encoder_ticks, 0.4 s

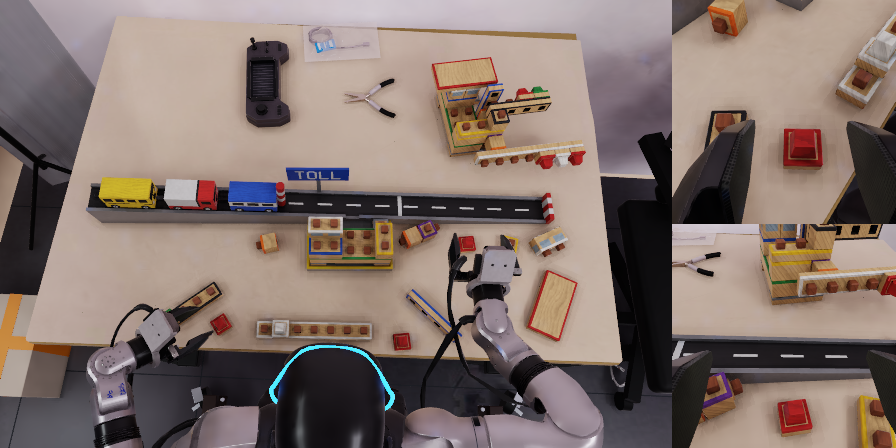R joints -41 -98 65 -25 91 -24 -27, 341 -246 144, 96 2 -26, 2 -100 0, 81. L joints 26 49 37 -11 -33 6 -72, 175 248 83, 54 -68 -50, -78 -62 -1, 49. Camera 49 -6 985, 34 2 -94, 6 -100 0
1581,936,2786,1762,3080,1776,1736,81,2348,2609,2472,1926,1678,2119,1226,49

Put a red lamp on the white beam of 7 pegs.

1581,936,2786,1762,3080,1776,1736,82,2335,2583,2427,1989,1713,2048,1216,48
